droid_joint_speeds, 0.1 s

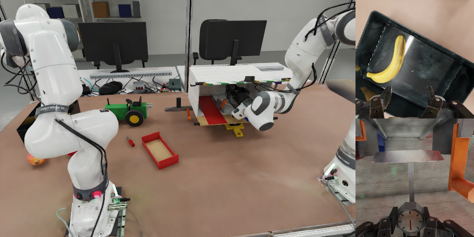R joints 47 17 3 -143 -139 93 -14, 515 -164 249, 97 16 17, -16 99 -2, 43. L joints 24 27 6 -92 -3 123 91, 592 874 189, 1 1 -100, -86 -52 -1, 59. Camera -546 287 723, 84 -11 -53, -13 -99 1

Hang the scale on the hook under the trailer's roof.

[-0.06, 0.07, -0.03, 0.10, -0.08, 0.03, 0.01, 0.97, 0.00, 0.00, 0.00, 0.00, 0.00, 0.00, 0.00, 0.29]
